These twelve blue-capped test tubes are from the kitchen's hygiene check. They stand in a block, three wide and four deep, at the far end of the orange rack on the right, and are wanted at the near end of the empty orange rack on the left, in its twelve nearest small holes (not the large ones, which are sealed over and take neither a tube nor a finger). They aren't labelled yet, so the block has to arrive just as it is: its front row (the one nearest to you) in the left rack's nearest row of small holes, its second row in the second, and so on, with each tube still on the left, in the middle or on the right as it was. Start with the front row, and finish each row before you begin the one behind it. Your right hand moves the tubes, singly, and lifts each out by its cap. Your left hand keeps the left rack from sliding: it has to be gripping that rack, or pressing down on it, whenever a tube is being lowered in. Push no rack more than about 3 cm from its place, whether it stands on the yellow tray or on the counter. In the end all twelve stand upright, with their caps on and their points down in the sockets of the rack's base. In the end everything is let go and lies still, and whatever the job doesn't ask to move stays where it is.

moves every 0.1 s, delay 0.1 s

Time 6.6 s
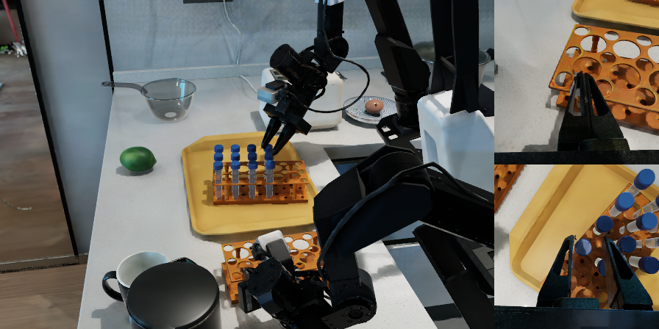C531 R510630483450574455434501575026 L498649412454530584588504547000

R500505499501499501500 L505513497499498495500
R501510498502498502500 L505513497498499495500
R502514499 L505513497498499495500
R502515500 L505513497498498495500
R501514500 L505513497499498495500
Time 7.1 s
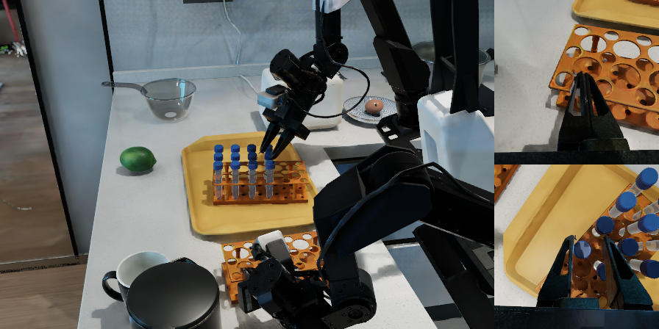C531 R510633483449573455433499574026 L498649412454530584588504547000

R502515500 L505513497499498495500
R502512500 L505513497498499495500
R502509501 L505513497498499495500
R501504501500500499485 L505514497499498494500
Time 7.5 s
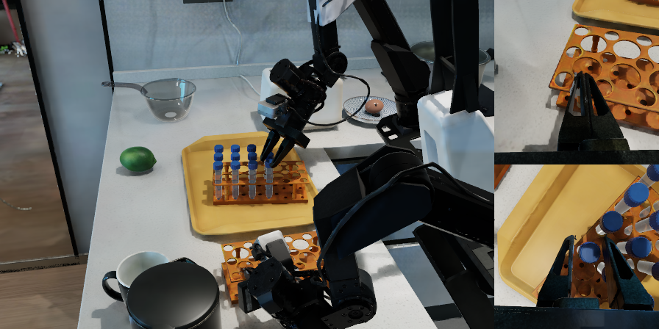C531 R510637483449574456433499574026 L498649412454530584588504547000

R501502501500500499485 L505513497499498495500
R501501500500500500491 L505514497498499495500
R500500499500500500491 L505514497498499495500
R501501500500500500491 L505514497499498495500
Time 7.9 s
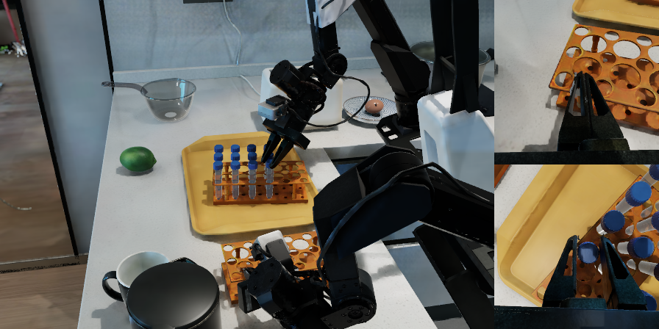C531 R510638482449574455433499574020 L498649412454530584588504547000

R498492500 L505513497499498495500
R497485499500500501490 L505513497498499495500
R497478499 L506513497498499494500
R496473498499500502490 L505513497499498494500
